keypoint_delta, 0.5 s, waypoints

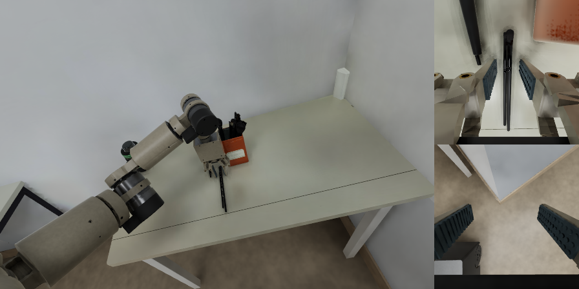R 472 827 -91, 22 91 34, 87 -2 -50, 76. L -144 606 448, 0 100 0, 100 0 9, 30. Base. Head 32 50. Camera 624, -18 70 69, 97 25 0

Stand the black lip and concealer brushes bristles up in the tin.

R500500500 L500502500471500497529500503 B500500500 E498500
